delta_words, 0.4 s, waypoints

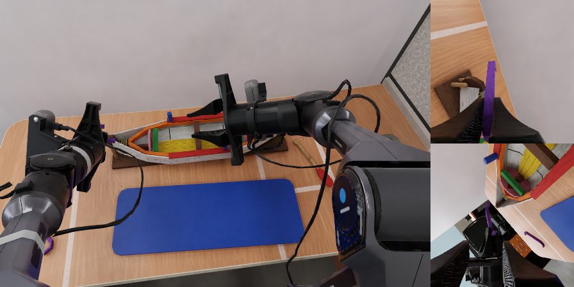R -35 459 357, -89 42 21, 19 73 -65, 34. L -236 501 354, -7 64 77, 22 -74 63, 9. Camera 646, 0 83 56, 100 0 0

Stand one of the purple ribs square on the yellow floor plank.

R right 0 tipaway 0 open 1 L right 112 up 39 near 18 tipaway 2 cw 13 tipright 34 close 9
